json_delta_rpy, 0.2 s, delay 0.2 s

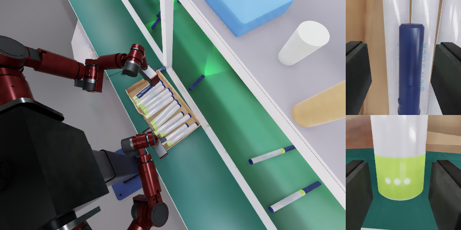R 339 -45 30, 3 1 -100, 11 -99 -1, 38. L 468 295 91, 7 2 -100, 24 -97 0, 39. Camera 344 -169 940, 16 25 -96, 87 -49 2

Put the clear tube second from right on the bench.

{"right": {"position": {"x": 1.1, "y": 0.9, "z": -1.4}}, "left": {"grip": 0.48}}
